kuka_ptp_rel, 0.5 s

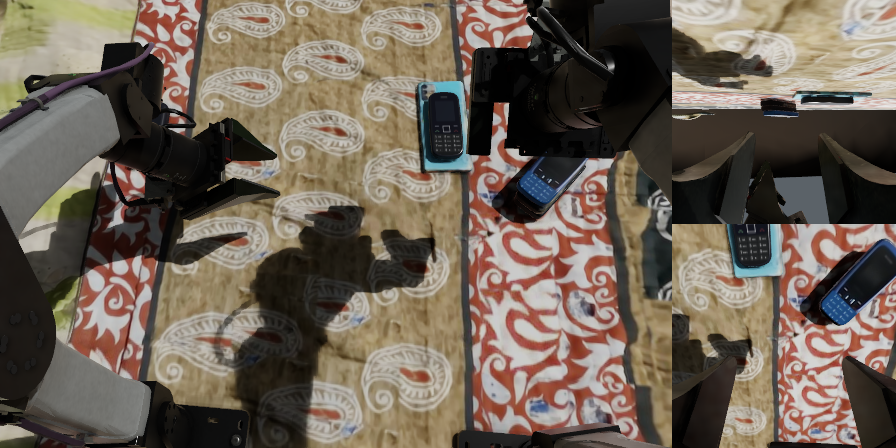R joints 12 88 81 -55 4 9, 339 -164 177, 47 2 -88, 3 -100 -1, 86. L joints 6 101 64 -51 36 -95, 327 136 85, 10 -58 -81, 98 18 0, 52. Camera 57 -2 646, 35 6 -94, 8 -100 -4

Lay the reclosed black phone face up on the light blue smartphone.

R: PTP_REL {A1 -0.11, A2 0.03, A3 -0.20, A4 0.27, A5 -0.21, A6 0.23}
R: GRIP(87.0)
L: GRIP(51.7)
